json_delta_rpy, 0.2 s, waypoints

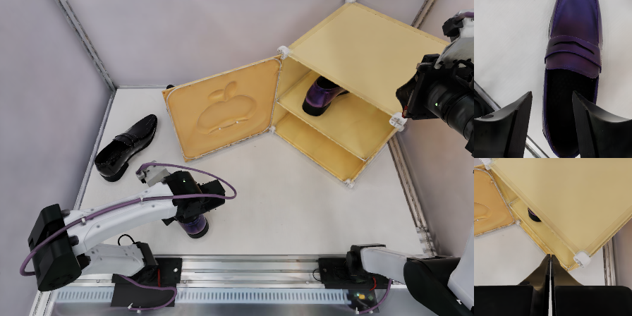R 255 -285 479, 93 7 -37, 8 -100 1, 0. L 162 228 129, 48 54 -69, 73 -69 -2, 45. Camera -114 16 859, 51 3 -86, 1 -100 -3

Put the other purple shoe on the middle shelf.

{"right": {"position": {"x": 0.2, "y": 0.0, "z": 0.0}, "rotation": {"roll": 0.0, "pitch": -0.1, "yaw": 0.1}}, "left": {"position": {"x": -4.4, "y": 18.3, "z": -22.4}, "rotation": {"roll": 2.6, "pitch": 0.1, "yaw": -1.6}, "grip": 0.51}}
